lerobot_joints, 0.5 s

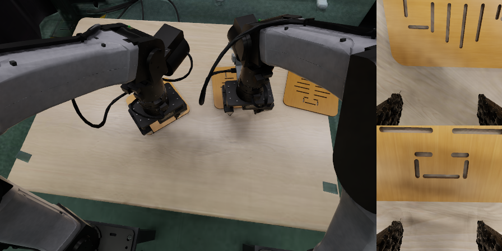R joints 22 117 83 -55 0 12, 349 -87 25, 1 0 -100, 17 -99 0, 65. L joints -24 100 67 -56 0 -65, 280 107 55, 1 0 -100, 65 -76 1, 67. Camera 55 -12 547, 41 10 -91, 13 -99 -5
{"right_j1.pos": 21.8, "right_j2.pos": 116.8, "right_j3.pos": 82.5, "right_j4.pos": -55.0, "right_j5.pos": -0.2, "right_j6.pos": 11.9, "right_grip.pos": 70, "left_j1.pos": -23.9, "left_j2.pos": 99.9, "left_j3.pos": 66.6, "left_j4.pos": -55.7, "left_j5.pos": -0.3, "left_j6.pos": -64.9, "left_grip.pos": 71}

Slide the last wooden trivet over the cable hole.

{"right_j1.pos": 21.8, "right_j2.pos": 117.9, "right_j3.pos": 80.4, "right_j4.pos": -51.7, "right_j5.pos": -0.4, "right_j6.pos": 12.0, "right_grip.pos": 69, "left_j1.pos": -23.9, "left_j2.pos": 99.9, "left_j3.pos": 66.6, "left_j4.pos": -55.7, "left_j5.pos": -0.3, "left_j6.pos": -64.9, "left_grip.pos": 70}
